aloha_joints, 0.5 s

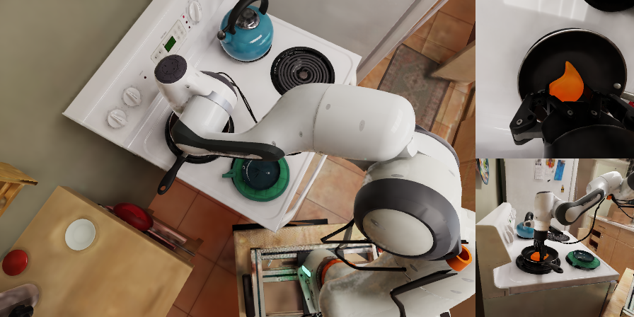R joints -5 37 52 -100 -37 121 -7, 516 410 18, 2 -1 -100, -92 40 -2, 81. Camera 225 300 749, 22 -2 -97, -6 -100 1
[-0.081, 0.645, 0.906, -1.740, -0.640, 2.117, -0.114, 0.91]

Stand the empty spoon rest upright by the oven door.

[-0.152, 0.525, 0.991, -1.766, -0.565, 2.049, -0.123, 1.00]
